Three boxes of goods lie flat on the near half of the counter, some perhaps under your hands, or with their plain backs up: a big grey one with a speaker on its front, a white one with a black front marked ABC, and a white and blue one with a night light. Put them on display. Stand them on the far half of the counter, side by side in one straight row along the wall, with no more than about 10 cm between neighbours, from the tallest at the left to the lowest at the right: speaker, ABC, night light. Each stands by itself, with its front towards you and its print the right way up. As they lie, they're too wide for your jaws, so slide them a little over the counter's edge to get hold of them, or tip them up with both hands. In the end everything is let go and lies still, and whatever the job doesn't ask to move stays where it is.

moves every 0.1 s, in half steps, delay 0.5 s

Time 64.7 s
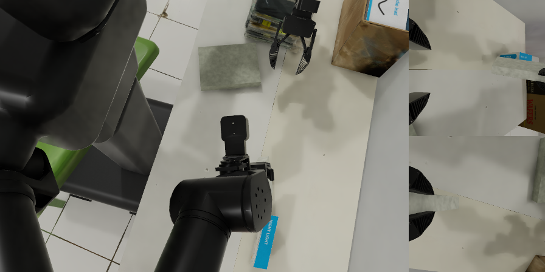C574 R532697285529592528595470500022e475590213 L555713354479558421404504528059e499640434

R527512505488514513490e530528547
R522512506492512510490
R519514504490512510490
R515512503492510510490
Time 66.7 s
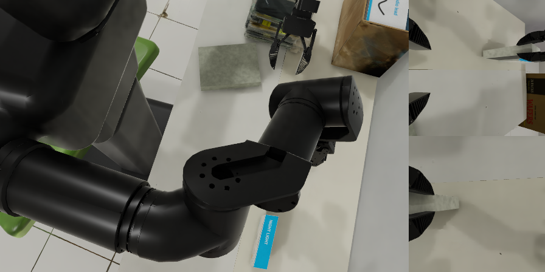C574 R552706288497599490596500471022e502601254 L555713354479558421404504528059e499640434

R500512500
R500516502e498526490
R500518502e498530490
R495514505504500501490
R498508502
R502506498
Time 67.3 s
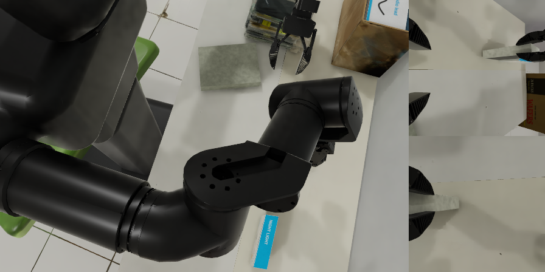C574 R552707288497599490596500471022e502602254 L555713354479558421404504528059e499640434

R500506500500500498538
R502502500500500498538
R500502500500500500533
R500502500500500500515
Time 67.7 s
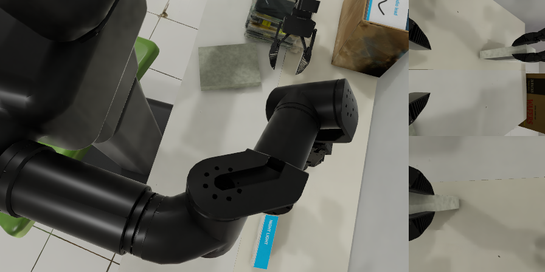C574 R552709288497600491596500471022e502606253 L555713354479558421404504528059e499640434

R500502500500500500505
hold
hold
hold
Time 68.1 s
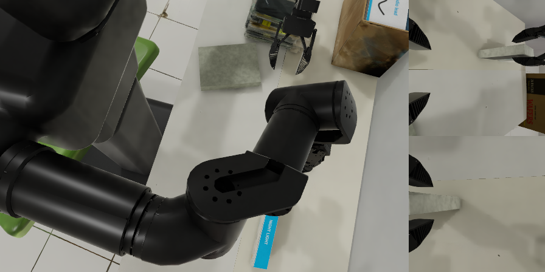C574 R552710288498600491596499472055e501607253 L555713354479558421404504528059e499640434

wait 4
R500484500 L500500500502492502500
R500466502 L498500500507484505500
R500442502 L491502506511478506507
R498428500504502499500 L485504505515472505507
R500448500 L484504503511482504506
R491464485510500498500 L480506502511484504507
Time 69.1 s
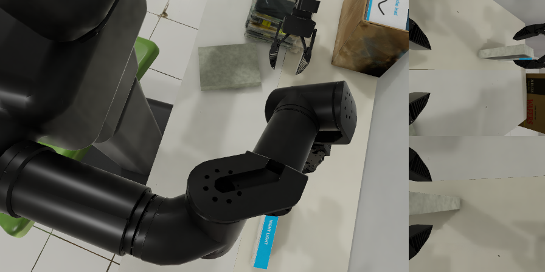C574 R552710288498600491596499472059e501606253 L556713354480558421404503527059e499639434

R476468472518500497500 L485514505515472505506
R474474450527502493500e445500374 L477518507518468507509
R465486448533500491500e426512364 L474520505516470507507
R471498465520500496500 L480512504509484504500
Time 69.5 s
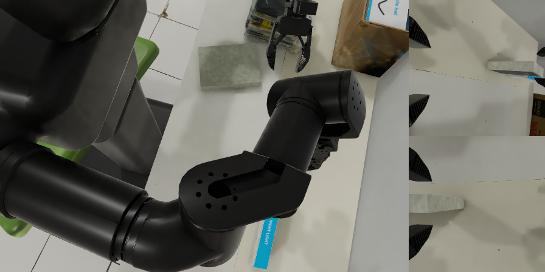C574 R552700288499600492596499471059e500600249 L555714355491564423401499510065e495633440

R471498469519498494500 L482514503509484504506
R468496459529498490500 L483522507515472505505
R475498454519504494500 L482516503511482506500
R470500463520500496500 L480516502509482506506
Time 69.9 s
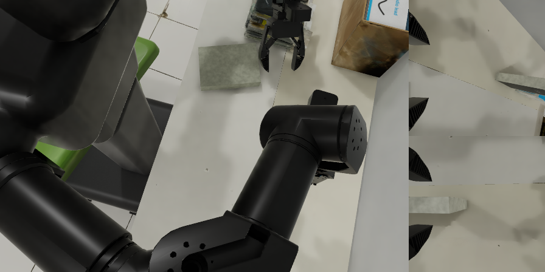C574 R548694281503600506596499471059e493598233 L553717356504571430401495489073e493627444

R467496458529496492500 L485524509513472506505
R472502452518502497500 L484516503509484504500
R470502463520502496500 L486518501511484502505
R468494459529498492500 L487526505515472503500
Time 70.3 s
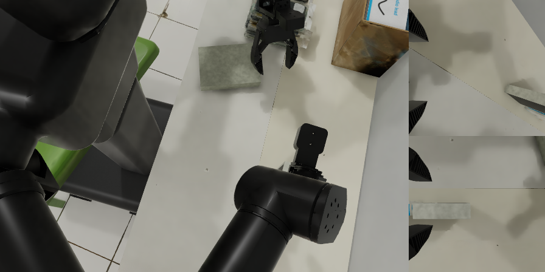C574 R543694273508597522596499471059e479600214 L550720357512577438404494473079e492624445

R472504452520504496500 L483516497509482504500
R474502460520502496500 L488516500509482504500
R468494453529500492500 L489524506513472506500
R474504452518504497500 L487518498509484504500
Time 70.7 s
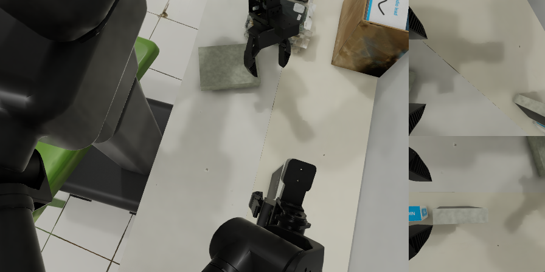C574 R538693266512592537596499472059e464603204 L547724358519582446409493458084e491625445

R475504456520502496500 L490516500509484502500
R474492460527498493500 L495520505513474504500
R475504448518504497500 L490518500509482504500
R479502465516502497500 L498510500507490503500
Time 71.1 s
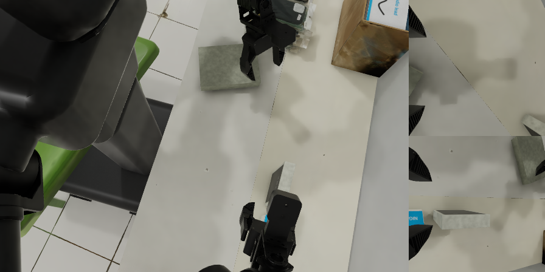C574 R532692256517581556596499472059e448607197 L544730360525588460420495440087e492629444

R482498471518500497500 L499508504506490501500e495520493
R481504465514502497500 L502506500504492501500e495520493
R485502474512502498500 L498506502502492502500
R488500480510502498500 L501504504502494500500
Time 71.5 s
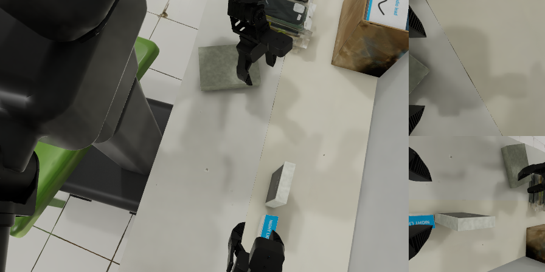C574 R527692248520572566596499471059e438610195 L542733360527591469428498430087e493634441

R493500487 L498504502
R494500489504502499500
R492498489506500499500
R489500484508500500500
